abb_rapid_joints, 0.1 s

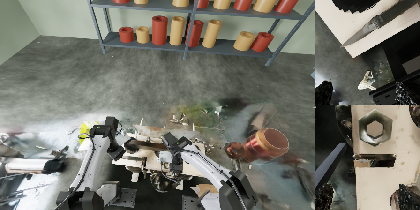R joints 42 86 59 -65 1 -47, 176 -75 87, -4 -4 -100, 100 -3 -4, 68. L joints 6 71 61 -81 0 40, 180 253 151, -1 0 -100, -56 -83 0, 67. Camera -41 27 889, 62 4 -79, 10 -99 3
T_ROB_R: MoveAbsJ [41.8,86.0,58.6,-65.4,0.6,-47.4], vmax, fine, tool0;
T_ROB_R: g_MoveTo 67.6;
T_ROB_L: MoveAbsJ [6.3,70.7,61.1,-80.7,0.0,39.9], vmax, fine, tool0;
T_ROB_L: g_MoveTo 67.1;

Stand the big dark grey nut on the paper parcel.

T_ROB_R: MoveAbsJ [46.7,93.6,60.7,-57.5,0.0,-45.2], vmax, fine, tool0;
T_ROB_R: g_MoveTo 67.9;
T_ROB_L: g_MoveTo 68.0;
